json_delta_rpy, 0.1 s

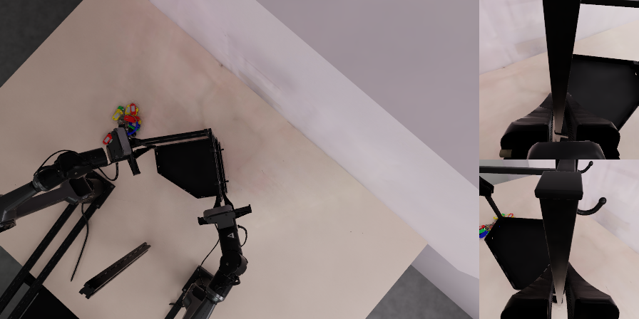R 329 -111 280, 47 68 -57, 82 -58 -2, 10. L 301 168 269, 74 -42 -52, -50 -87 -1, 11. Camera 409 -116 1264, 5 4 -100, 66 -75 0

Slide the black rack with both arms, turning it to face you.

{"right": {"position": {"x": 0.2, "y": -0.2, "z": -2.3}, "grip": 0.00}, "left": {"position": {"x": -0.2, "y": -0.4, "z": -2.4}, "grip": 0.00}}
